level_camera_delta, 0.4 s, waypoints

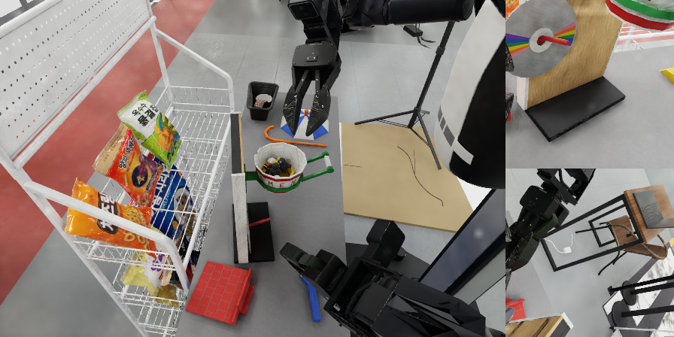R 88 371 464, -25 54 -80, -86 26 44, 25. L 65 593 330, -44 62 65, 62 73 -28, 23. Camera 763, -1 71 70, 100 1 0

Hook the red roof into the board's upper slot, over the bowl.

R499500500500500500501 L461520483485494470499
